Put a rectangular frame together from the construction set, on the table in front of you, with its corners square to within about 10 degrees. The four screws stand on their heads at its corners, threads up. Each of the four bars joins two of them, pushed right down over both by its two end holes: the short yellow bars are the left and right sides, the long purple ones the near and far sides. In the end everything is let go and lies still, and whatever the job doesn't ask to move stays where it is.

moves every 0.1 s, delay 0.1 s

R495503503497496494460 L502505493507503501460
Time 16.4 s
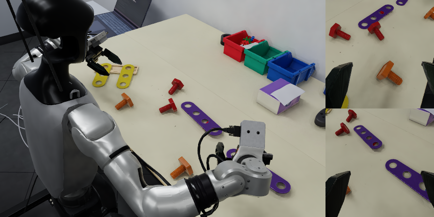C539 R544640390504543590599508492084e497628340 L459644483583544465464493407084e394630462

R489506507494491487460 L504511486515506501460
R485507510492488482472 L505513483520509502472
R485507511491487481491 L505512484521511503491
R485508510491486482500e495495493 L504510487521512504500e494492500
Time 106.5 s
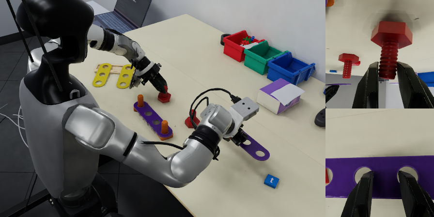C539 R554659417554573541553508416030e508629364 L501666482563574477531503595021e438608472

L503494506
L503494506
L503494506
L507494509494499497490
L511493511487499497490
L510495513489497497490
L506495514495496496490
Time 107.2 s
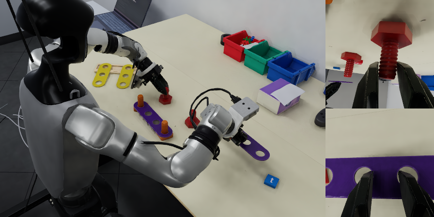C539 R554659417554573541553508416030e508629364 L503667481562572469533511594021e441612470

L502498511499496497490
L503500507500497497490
L503498506500497497490
L503497506501498498490
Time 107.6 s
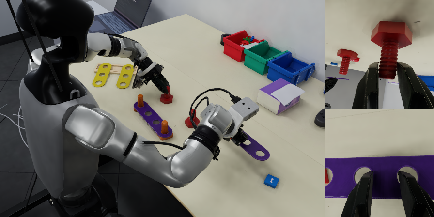C539 R554659417554573541553508416030e508629364 L504667483564570468532514594021e443615469

L503497505501498498522
L502498505501498499522
L501498506500498499518
L501498506
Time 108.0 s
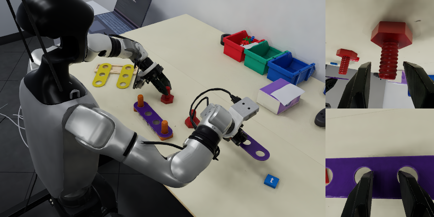C539 R554659417554573541553508416030e508629364 L504667483564570468532514594041e443615469

L499486507
L498475508501497498500
L497463506497496498500
L497460504494496497500
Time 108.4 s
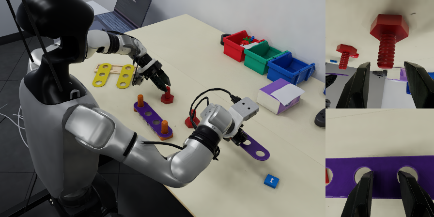C539 R554659417554573541553508416030e508629364 L503663484564570469531514594041e442613470

L499470502487493496500
L503480500482490494500
L505488500487492494500
L504491503493494496500
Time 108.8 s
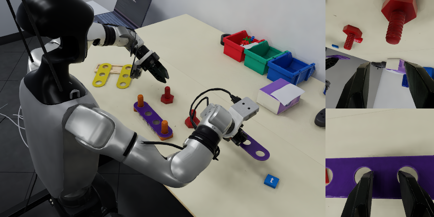C539 R554659417554573541553508416030e508629364 L502655483568564464525526593041e439608471

L503493504498497497500
L502495505499497498500
L503494505500498497500
L503495505500498498500
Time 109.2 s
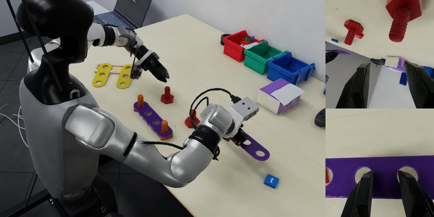C539 R554659417554573541553508416030e508629364 L502655483569562463524529593041e439609471

L503495505500498498500
L502495505500498498500
L502495505500498498500
L502495504500498498500
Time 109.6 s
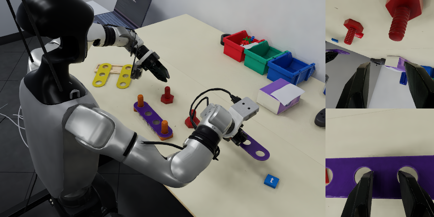C539 R554659417554573541553508416030e508629364 L503655483569562463524529593041e439609471

L502495505500498498500
L502495505500498498500
L502495505500497498500
L501496505500497498500
L502495504499498498500
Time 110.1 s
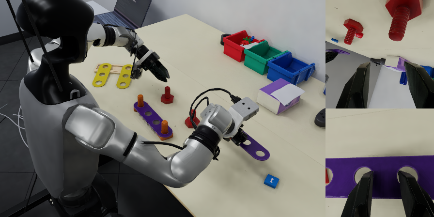C539 R554659417554573541553508416030e508629364 L503655483569562463524529593041e439609471

L502494505500498497500
L502494506500497498500
L502495505500497498500
L502495505500498498500
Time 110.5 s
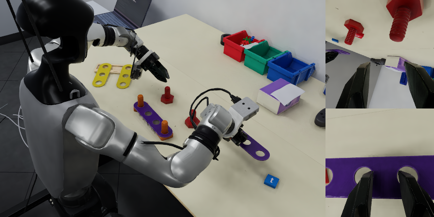C539 R554659417554573541553508416030e508629364 L503655483569562463524529593041e439609471

L502494505500498497500
L502494505500498497500
L503495505500498498500
L502495505500498498500
